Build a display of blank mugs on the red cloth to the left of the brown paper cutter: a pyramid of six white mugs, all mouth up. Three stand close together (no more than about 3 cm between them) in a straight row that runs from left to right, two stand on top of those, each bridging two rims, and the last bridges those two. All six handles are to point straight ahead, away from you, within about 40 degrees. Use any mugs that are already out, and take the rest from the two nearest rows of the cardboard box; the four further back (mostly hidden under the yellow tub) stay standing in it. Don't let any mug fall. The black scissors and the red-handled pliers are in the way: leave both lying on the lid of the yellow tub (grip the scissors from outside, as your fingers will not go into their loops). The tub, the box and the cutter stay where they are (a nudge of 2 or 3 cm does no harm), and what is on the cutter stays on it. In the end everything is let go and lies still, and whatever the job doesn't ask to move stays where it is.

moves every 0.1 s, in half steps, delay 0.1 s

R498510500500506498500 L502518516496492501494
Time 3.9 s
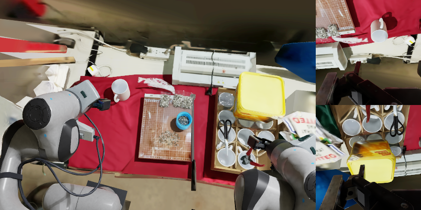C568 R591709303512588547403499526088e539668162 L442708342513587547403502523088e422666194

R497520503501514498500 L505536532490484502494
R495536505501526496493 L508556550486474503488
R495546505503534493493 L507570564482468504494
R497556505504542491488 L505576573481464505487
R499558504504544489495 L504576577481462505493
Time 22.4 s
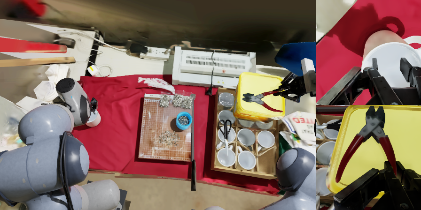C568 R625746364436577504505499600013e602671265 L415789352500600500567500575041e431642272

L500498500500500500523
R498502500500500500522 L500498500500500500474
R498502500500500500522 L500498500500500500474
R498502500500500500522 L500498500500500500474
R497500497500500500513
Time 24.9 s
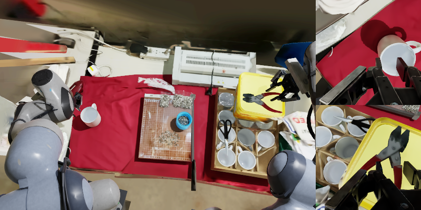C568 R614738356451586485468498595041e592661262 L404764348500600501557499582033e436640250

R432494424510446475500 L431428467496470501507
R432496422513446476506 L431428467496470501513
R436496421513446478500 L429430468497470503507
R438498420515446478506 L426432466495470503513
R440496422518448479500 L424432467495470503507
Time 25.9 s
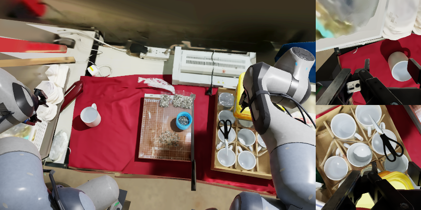C568 R589739335486597480416499554055e561642240 L379739338501600503527497596066e440641239

R460550452522452489500 L424432467495470503507
R466566461523456493500 L424432467493470504513
R468572471522460497500 L427434468492472502507
R475550481516470500500 L445452476492478502507
R478540487515474503500 L450460481492480502506
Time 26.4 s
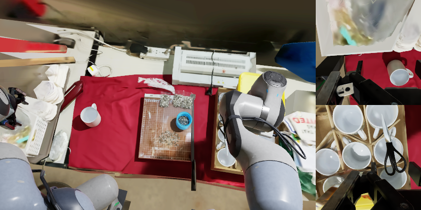C568 R583754326499599488403502526056e549640230 L366725332501600503511497599083e440641238

R480530494515476503500 L457470483492482502506
R479526499515478503500 L457474485492482502505
R481518498515482503500 L460478489492484502500
R481512498513486503500 L470488493490488502500
R484506500513488503500 L476496495490492502500
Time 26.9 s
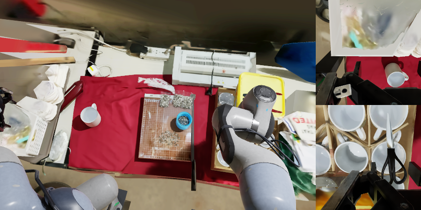C568 R581762325501600493401502514056e548640229 L361720330501600504504496600088e440641238

R486500501511488504500 L481504498490494502500
R486498501511490504500 L484506500490494502500
R486496503511490504500 L484506500490494502500
R486496503511490504500 L484506500490494502500
R486496503509490504500 L486504501492496500500
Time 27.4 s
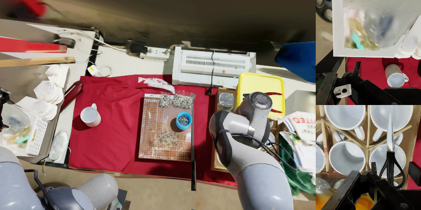C568 R580766324501600496400501508056e548640229 L360719329500600503502497600088e439641238

R488490503509494504500 L491504504
R489486505507496504500 L495502503
R492482508507498503500
R492478508507498503500
R492478510507498503500 L503496497
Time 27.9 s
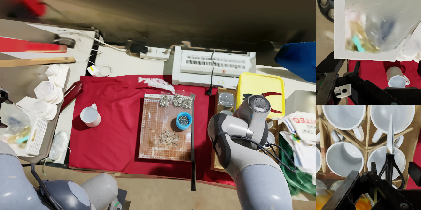C568 R579768323501600497400501505056e548640228 L358720330500600499501501600088e437640241

R492478508507498503500 L503496497
R494480508507500503500 L503498497
R497486503 L503498497
R498492500 L503498497
L503498497
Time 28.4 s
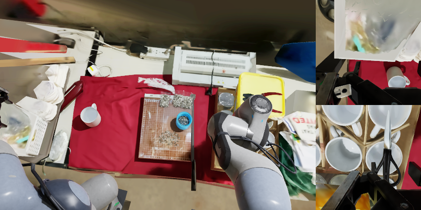C568 R578765325500600500400500504056e547640226 L358720330500600499501501600088e438640242

R500504498 L503498497
R500506498 L503498497
R500504500 L503500497
L503502497
L503504497
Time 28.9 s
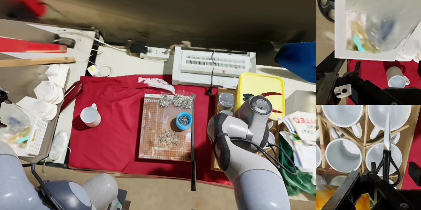C568 R578765324500600500400500504056e547640225 L358719330500600500501500600088e438640241

L504504499
L502504500
hold
hold
hold
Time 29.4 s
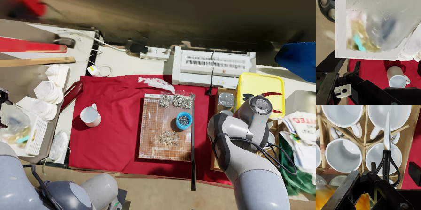C568 R578765324500600500400500504056e547640226 L359720329500600499501501600088e438641241

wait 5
R499524504
R499546506
R499568506
R499584502
R498582500
R500570500
R502552500
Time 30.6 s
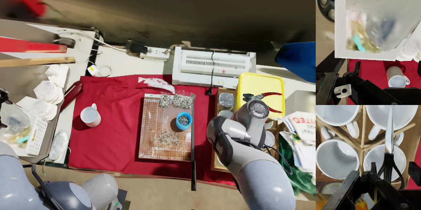C568 R578775325498600501400498504056e552640232 L359720329500600500501500600088e438641241

R504538499
R504522499497502495500
R503512497497502495500
R504506499499502494500
R504504499499502494500
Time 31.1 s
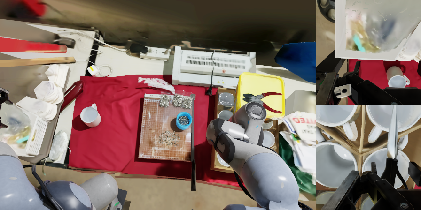C568 R577781325497600500400497503056e556641237 L359720329500600500501500600088e438641241

R504504499499502494500
R504504499499502494500
R504504499499502494460
R502504500499502496460
R502504500500502498460
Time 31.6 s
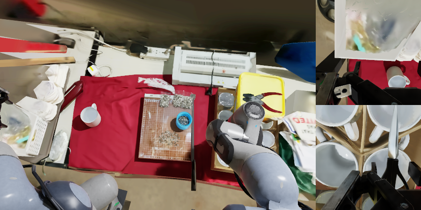C568 R578781325499600500400499504048e556641237 L359720329500600500501500600088e438641241

R502504500500502500460
R502502500500500500471
R502502500500500500471
R500502498500500500471
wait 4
R500488498
R500476498
R500450498
R500424498
R500404498
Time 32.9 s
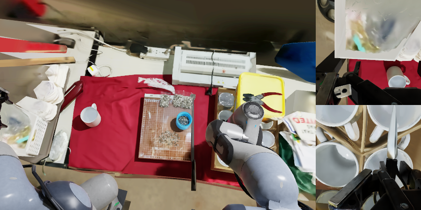C568 R578780325500600499400500505029e555641236 L359720329500600500501500600088e438641241

R498388499
R493404497
R489428496
R485450495501496504490
R482464494501496506490
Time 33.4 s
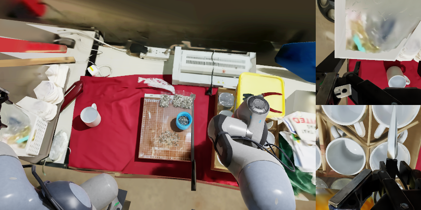C568 R580770325503600499400503506029e550640230 L359720329500600500501500600088e438641241

R483470496499496506490
R483470496501496506490
R485470497501496506490
R489474498
R496482499
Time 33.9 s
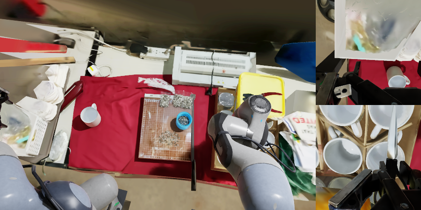C568 R578768325500600499400500505029e549640229 L359720329500600500501500600088e438641241

R500494498
hold
R502508500
R502510500
R500510500
R500510500
R500510500
R500510500
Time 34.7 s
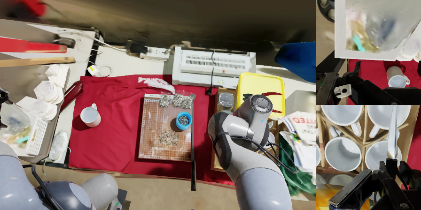C568 R578765324500600500400500505029e548640226 L359720329500600500501500600088e438641241

R500508502
R501506504
R501504506
R501502506
R501500506
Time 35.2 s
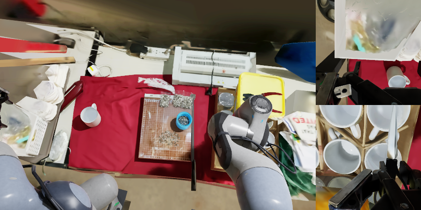C568 R578766324499600499400499505029e548640227 L359720329500600500501500600088e438641241

R502498508
R501498506
R501498506
hold
hold
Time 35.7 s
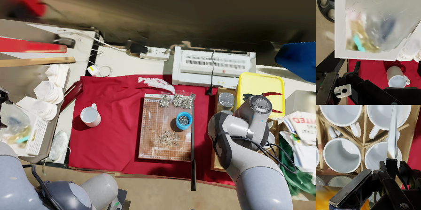C568 R578766325499600500400499505029e548640227 L359720329500600500501500600088e438641241

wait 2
R498470499
R497442495
R493398487
R490358476
R496342482499490496490
R502344489501480496490
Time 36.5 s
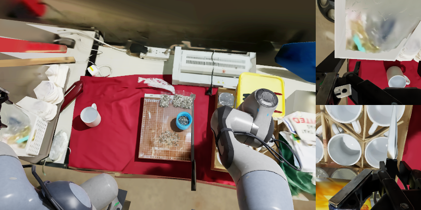C568 R578753326498600499400498504029e546640223 L359720329500600500501500600088e438641241

R515388511503466495490
R527432528501458498490
R541472542498452499490
R549494550493448497490
R553504559491446498490
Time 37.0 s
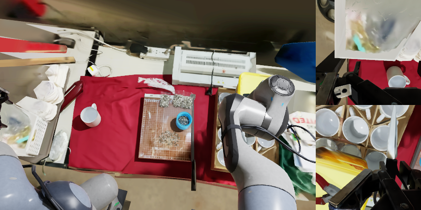C568 R582738331499600504402500482029e545640220 L359720329500600500501500600088e438641241

R553506568491446498490
R552504572491446498490
R552502572493446497490
R552498570493446496490
R551496568493444496490
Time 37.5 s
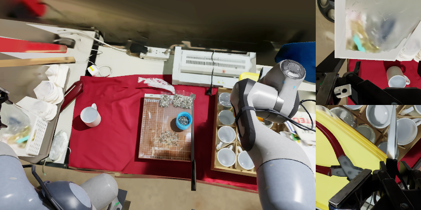C568 R592739344498600503414500450029e555640233 L359720329500600500501500600088e438641241

R551494566493444496490
R551494566493446496490
R553494568493446496490
R553494568493446496490
R554494570493446496490
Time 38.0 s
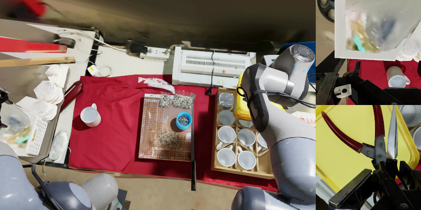C568 R601739357498600503436501423029e565644245 L359720329500600500501500600088e438641241

R554496570495446495490
R554496570494446493490
R554496570494446493490
R550504562492450494490
R544510555493456496490
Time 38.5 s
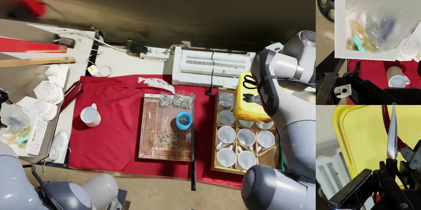C568 R611740371498600503469502405029e574650257 L359720329500600500501500600088e438641241

R533512542493466496490
R521518526495480495490
R509520510494488493490
R502518500494494493490
R500514498494496493490
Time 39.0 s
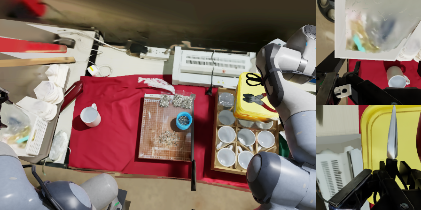C568 R616745377497600502481501402029e579656264 L359720329500600500501500600088e438641241

R500510498496496493490
R502508500498498492490
R502510500498498492490
R501512498498498490490
R501512496498498490490
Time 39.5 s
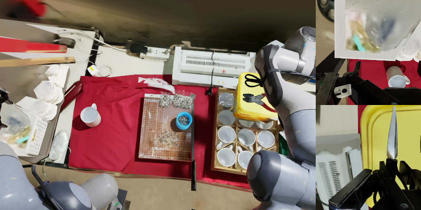C568 R615748377496600501482500402029e580657265 L359720329500600500501500600088e438641241

R501508496498498490490
R501504494498498492490
R500500492498498492490
R500500492498498492490
R500500492498498492490
R500500492496498493490
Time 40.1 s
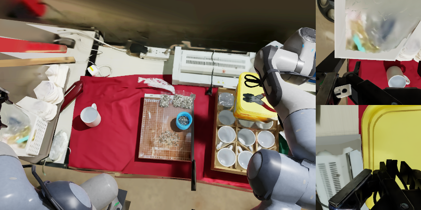C568 R616749378497600501482500402029e580657266 L359720329500600500501500600088e438641241

R498498490496498493490
R498498490497500495490
R498498490
R498498490
R498498490
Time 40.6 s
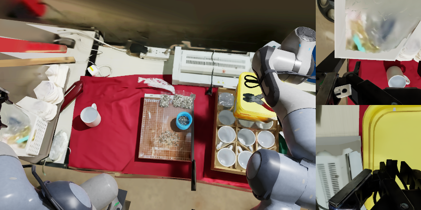C568 R616750378499600500484500401029e580657266 L359720329500600500501500600088e438641241

R498498490
R498498492
R499498494
R501498496
hold
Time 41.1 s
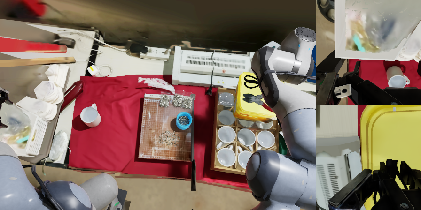C568 R615749377500600499483499401029e579657266 L359720329500600500501500600088e438641241

hold
hold
hold
R500498500500500500516
R500498500500500500516
R500498500500500500516
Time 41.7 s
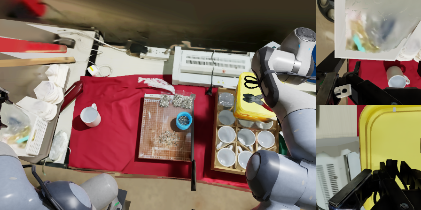C568 R616749376500600499483499402031e579656265 L359720329500600500501500600088e438641241

R500498500500500500511
hold
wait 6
R498478500
R500456500
R495434489500508500500
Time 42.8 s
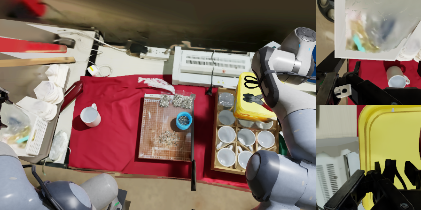C568 R616748376500600499483499402045e579656265 L359720329500600500501500600088e438641241

R493420479502514500500
R485436456502530501494
R481458437503540503494
R474486418503548505491
R469502405503550505500
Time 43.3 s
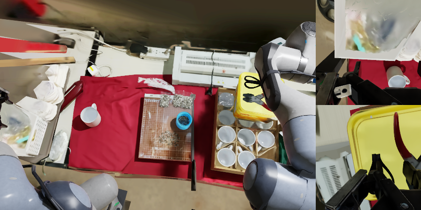C568 R615737370502600498469499405039e574651258 L359720329500600500501500600088e438641241

R467506403505552505493
R467506405507554504500
R468504407507554504492
R470502408509554504500
R471500412509554504492
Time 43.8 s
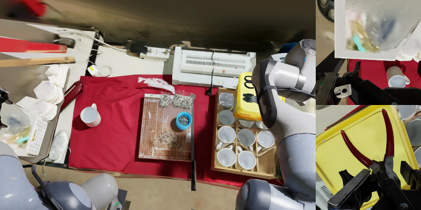C568 R610737352502600496439498420030e566644245 L359720329500600500501500600088e438641241

R471500414509554502500
R469500415509554502493
R470500417511554502500
R471514423511550502494
R475528430511546502500
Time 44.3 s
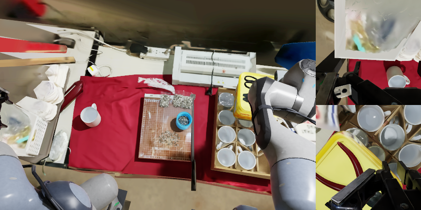C568 R605738332501600495415498448021e557640231 L359720329500600500501500600088e438641241

R480552449511536502500
R486572468511526502500
R490584486511518504500
R493588497509512504500
R496562507509508504500
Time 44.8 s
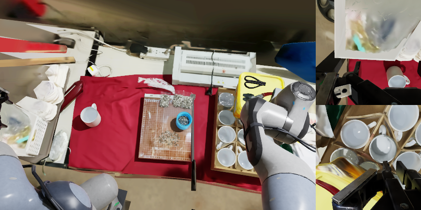C568 R603749323502600496408500462018e553640225 L359720329500600500501500600088e438641241

R499556515507506504500
R501552522507506504500
R502552526507504504500
R503546528507504504500
R503542528507504504500
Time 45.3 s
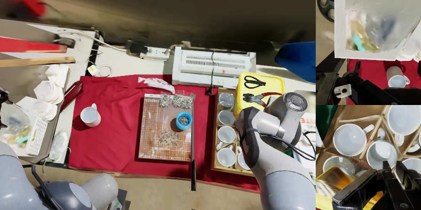C568 R602759321502600497407500464018e554640227 L359720330500600500501500600088e438641241

R503538530505504505500
R503532528505502503500
R503530528505502503500
R505528528507502503500
R505528528507502503500
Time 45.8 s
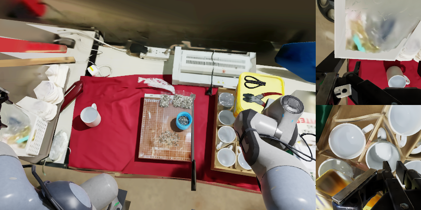C568 R602764321501600497407500464018e556640229 L359720330500600500501500600088e438641241

R504528526507502503500
R504524526505502503500
R504518526
R505514528
R505510528506502501500
